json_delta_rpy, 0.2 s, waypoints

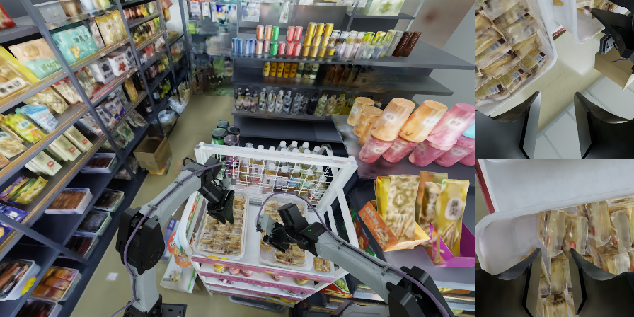R 252 -107 97, 24 52 -82, 95 -28 10, 32. L 284 76 198, -18 -60 -78, -25 -74 62, 39. Camera -41 31 869, 70 2 -72, 4 -100 1

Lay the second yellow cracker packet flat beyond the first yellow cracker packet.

{"right": {"position": {"x": 1.7, "y": 4.4, "z": -16.8}, "rotation": {"roll": -2.2, "pitch": 2.9, "yaw": 0.5}, "grip": 0.36}, "left": {"rotation": {"roll": 0.1, "pitch": 0.0, "yaw": 0.0}, "grip": 0.46}}
